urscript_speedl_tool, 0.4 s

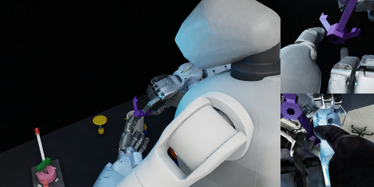R 30 562 726, -62 72 -32, 65 70 29, 7, tips -48 -85 193, -45 -98 193, -27 -76 98, -7 -80 92, 11 -87 83. L -16 602 746, 33 -80 50, 37 60 71, 43, tips -52 70 198, -50 122 199, -22 76 100, -3 78 94, 16 85 83. Camera 797, 0 55 84, 100 0 0

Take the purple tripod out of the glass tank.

speedl(in_tool([0.000, -0.001, 0.000, 0.00, 0.00, 0.00]), a=5) # right
rq_move(255) # right
set_thumb([0.000, 0.000, 0.000]) # right
set_index([0.000, 0.000, 0.000]) # right
set_middle([0.000, 0.000, 0.000]) # right
set_ring([0.000, 0.000, 0.000]) # right
set_little([0.000, 0.000, 0.000]) # right
speedl(in_tool([-0.001, 0.000, 0.017, 0.01, 0.00, 0.01]), a=5) # left
rq_move(230) # left
set_thumb([0.010, 0.020, -0.006]) # left
set_index([0.008, -0.019, -0.005]) # left
set_middle([0.000, 0.000, 0.000]) # left
set_ring([0.000, 0.000, 0.000]) # left
set_little([0.000, 0.000, 0.000]) # left
